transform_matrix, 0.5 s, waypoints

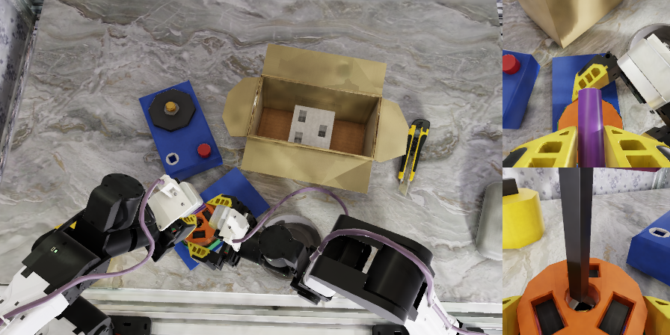R 202 116 57, 37 91 -19, 93 -38 -1, 78. L 199 134 148, 43 -56 -71, -79 -61 0, 16. Camera -3 -5 935, 35 3 -94, 4 -100 -2
right matrix: 0.078 0.926 0.369 0.202 0.177 -0.378 0.909 0.116 0.981 -0.005 -0.193 0.057; gripper: 0.078
left matrix: 0.431 -0.794 0.430 0.199 -0.566 -0.608 -0.556 0.134 0.703 -0.004 -0.711 0.148; gripper: 0.016

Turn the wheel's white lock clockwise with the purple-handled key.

right matrix: 0.078 0.926 0.369 0.202 0.177 -0.377 0.909 0.116 0.981 -0.005 -0.194 0.057; gripper: 0.037
left matrix: 0.431 -0.790 0.436 0.201 -0.565 -0.613 -0.553 0.134 0.704 -0.008 -0.710 0.140; gripper: 0.000
